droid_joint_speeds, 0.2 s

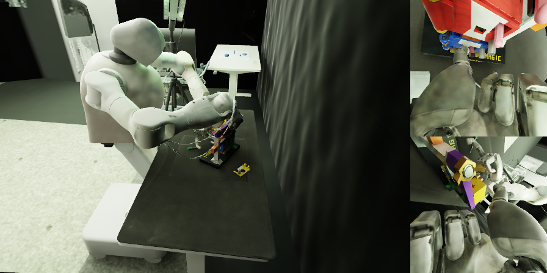R joints 86 -39 9 83 -72 35 -12, 489 -32 232, -35 46 -82, -94 -19 29, 94, tips -67 -41 197, -71 -153 196, -28 -79 96, -7 -84 89, 10 -90 78. L joints 82 -38 -22 84 117 -44 -23, 409 37 61, 55 -69 -47, -82 -55 -16, 92, tips -56 43 197, -57 151 197, -25 77 97, -6 79 93, 13 85 83. Camera 473 -1095 816, -6 84 -53, 100 7 0

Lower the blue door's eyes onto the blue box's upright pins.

[0.00, 0.00, 0.00, 0.00, 0.00, 0.00, 0.00, 0.00, 0.000, 0.000, 0.000, 0.000, 0.000, 0.000, 0.000, 0.000, 0.000, 0.000, 0.000, 0.000, 0.000, 0.000, 0.000, 0.12, -0.25, -0.01, 0.32, 0.05, -0.03, 0.11, 0.04, 0.000, 0.000, 0.000, 0.000, 0.000, 0.000, 0.000, 0.000, 0.000, 0.000, 0.000, 0.000, 0.000, 0.000, 0.000]
